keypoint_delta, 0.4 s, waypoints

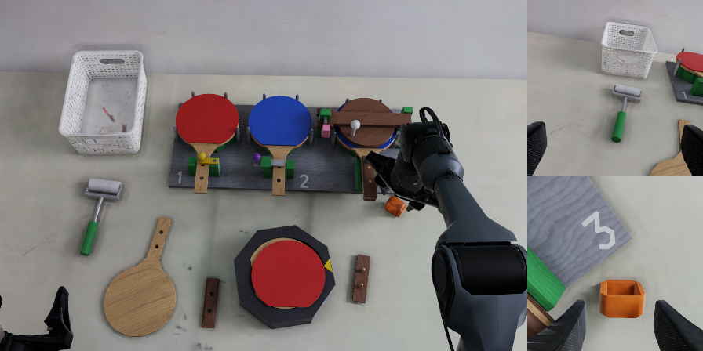R 258 887 418, 7 100 4, 77 -2 -64, 47. L -355 777 193, -1 29 96, 99 -11 5, 100. Camera 946, 0 89 46, 100 0 0

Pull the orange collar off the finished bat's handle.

R508532500486500491490501482
